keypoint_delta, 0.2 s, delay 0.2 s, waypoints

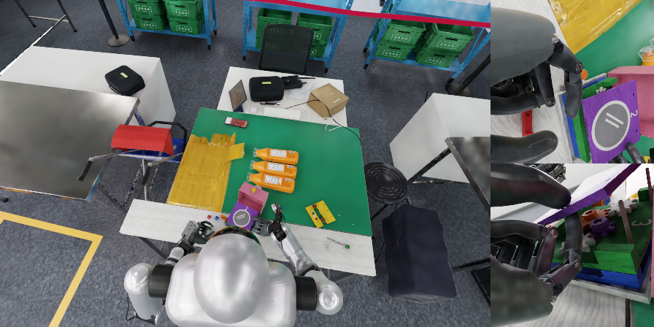R 77 1270 469, -88 5 46, 13 98 15, 5, tips 24 112 103, 9 122 134, -4 97 79, -24 102 82, -45 98 76. L -130 1222 392, 98 9 19, 17 19 -97, 18, tips 4 -108 113, -3 -125 139, -11 -95 78, -31 -98 78, -52 -94 71. Camera 1341, 2 84 54, 100 -3 0

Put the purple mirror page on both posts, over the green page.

R502504502501505501499495499t500500500r500500500 L501499501500502494499500503t501499499i500501499
